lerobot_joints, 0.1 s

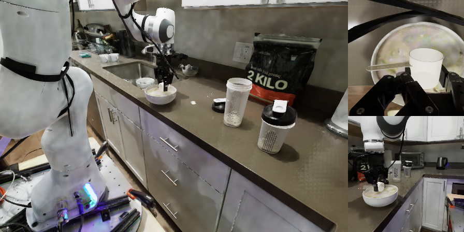R joints 128 -14 -106 -126 -13 127 -145, 486 195 79, -7 2 -100, -6 -100 -2, 45. Camera -23 -491 408, 56 66 -50, 76 -65 0
{"j1.pos": 128.3, "j2.pos": -13.8, "j3.pos": -105.6, "j4.pos": -126.3, "j5.pos": -12.9, "j6.pos": 126.6, "j7.pos": -144.8, "grip.pos": 52}

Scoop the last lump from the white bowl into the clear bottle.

{"j1.pos": 131.2, "j2.pos": -15.7, "j3.pos": -108.3, "j4.pos": -126.4, "j5.pos": -14.7, "j6.pos": 128.1, "j7.pos": -142.1, "grip.pos": 6}
